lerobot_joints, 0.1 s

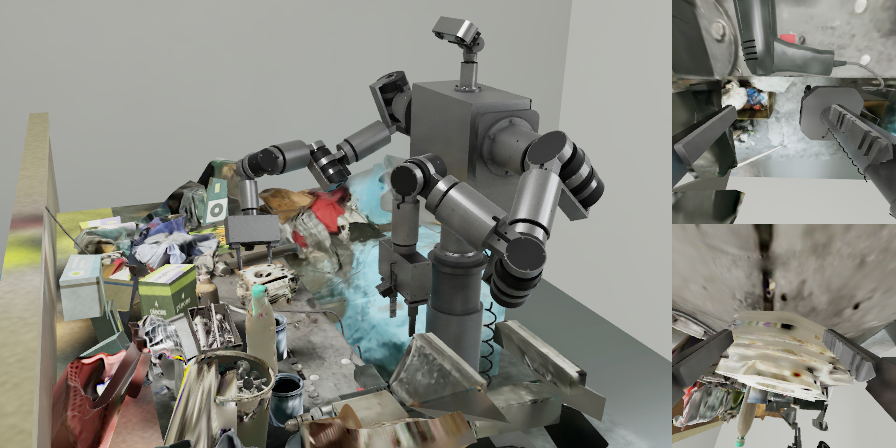R joints 157 -96 40 33 67 -73 -68, 528 -174 52, 7 50 -86, -99 -6 -11, 78. L joints -136 -54 135 -114 -61 116 -59, 381 455 181, 0 2 -100, 2 -100 -2, 78. Camera 940 1617 853, -32 -88 -34, -94 34 0
{"right_j1.pos": 157.4, "right_j2.pos": -95.9, "right_j3.pos": 40.1, "right_j4.pos": 33.4, "right_j5.pos": 67.5, "right_j6.pos": -73.2, "right_j7.pos": -68.2, "right_grip.pos": 100, "left_j1.pos": -135.9, "left_j2.pos": -54.2, "left_j3.pos": 135.4, "left_j4.pos": -114.4, "left_j5.pos": -61.0, "left_j6.pos": 116.0, "left_j7.pos": -58.6, "left_grip.pos": 100}

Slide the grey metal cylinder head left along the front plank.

{"right_j1.pos": 158.0, "right_j2.pos": -97.8, "right_j3.pos": 39.6, "right_j4.pos": 31.7, "right_j5.pos": 67.5, "right_j6.pos": -72.9, "right_j7.pos": -67.5, "right_grip.pos": 99, "left_j1.pos": -135.9, "left_j2.pos": -54.2, "left_j3.pos": 135.4, "left_j4.pos": -114.4, "left_j5.pos": -61.0, "left_j6.pos": 116.0, "left_j7.pos": -58.6, "left_grip.pos": 100}
